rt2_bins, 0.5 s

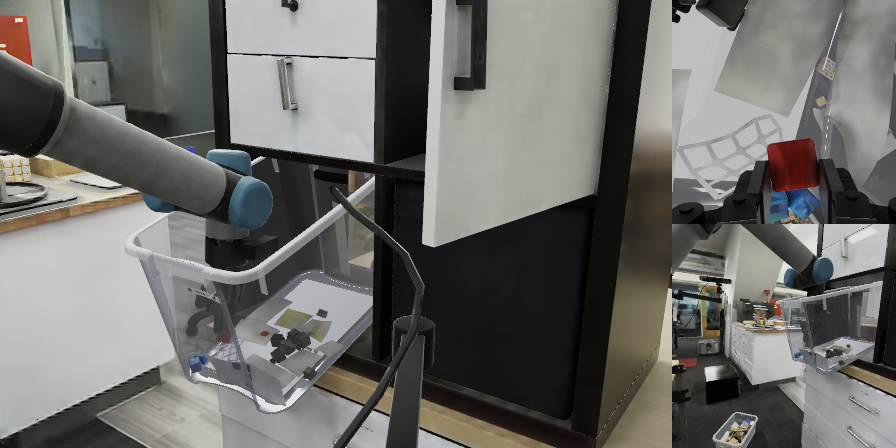R 658 77 64, -12 -2 -99, -95 -29 12, 24. Camera -113 -741 570, 77 57 -28, 59 -80 0

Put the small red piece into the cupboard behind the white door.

0 118 126 164 131 114 120 255
